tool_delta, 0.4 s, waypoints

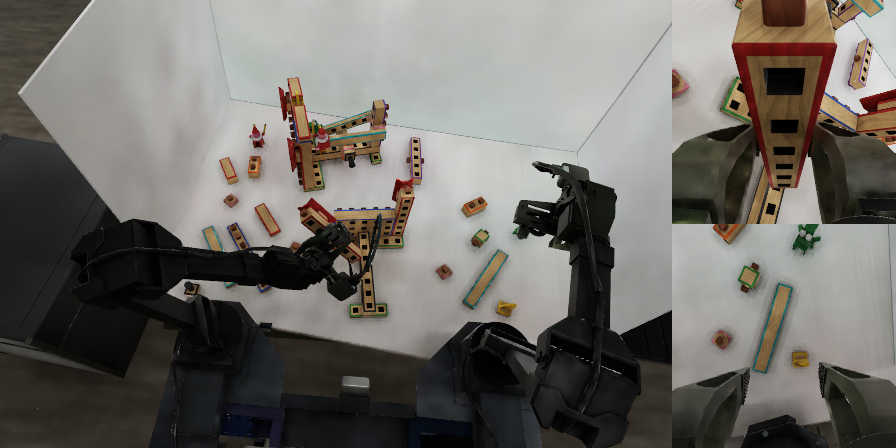R 422 730 387, 8 98 18, 93 -1 -37, 55. L -10 811 440, 19 65 74, 78 -56 29, 31. Camera 996, 1 87 50, 100 -1 0

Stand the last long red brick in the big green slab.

R500500500500500500501 L492461507502497543469
